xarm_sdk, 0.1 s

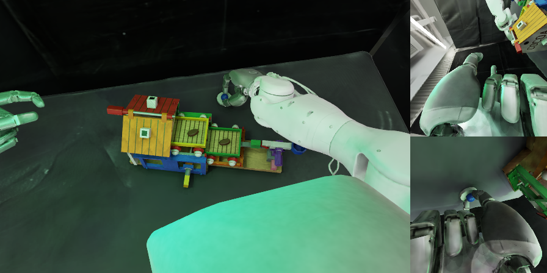R 628 -83 17, 12 37 -92, -95 31 0, 18, tips -44 -81 196, -43 -108 197, -25 -78 97, -5 -81 92, 14 -86 82. L 479 313 312, -2 -99 -13, 83 6 -56, 39, tips -49 71 197, -48 119 197, -27 76 99, -5 78 94, 13 84 84. Camera 159 60 799, 41 -7 -91, -17 -98 0
right.set_servo_cartesian([627.7, -82.7, 16.6, 179.9, 22.9, -108.1])
right.set_gripper_position(161)
right.move_thumb(-43.8, -81.3, 196.3)
right.move_index(-42.9, -108.3, 196.9)
right.move_middle(-25.2, -78.0, 96.9)
right.move_ring(-4.7, -80.9, 91.5)
right.move_little(13.6, -86.3, 81.7)
left.set_servo_cartesian([478.6, 312.5, 312.2, -103.3, 55.1, 168.1])
left.set_gripper_position(353)
left.move_thumb(-49.3, 70.7, 196.9)
left.move_index(-48.2, 118.7, 197.2)
left.move_middle(-26.5, 76.1, 98.6)
left.move_ring(-5.5, 78.4, 94.0)
left.move_little(12.8, 84.2, 83.9)

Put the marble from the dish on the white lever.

right.set_servo_cartesian([626.2, -82.7, 19.5, 179.5, 22.5, -108.4])
right.set_gripper_position(31)
right.move_middle(-25.2, -78.1, 96.8)
left.set_servo_cartesian([478.5, 312.5, 312.1, -103.5, 55.1, 168.0])
left.set_gripper_position(359)
left.move_index(-48.0, 117.9, 197.1)
left.move_little(12.8, 84.3, 83.8)
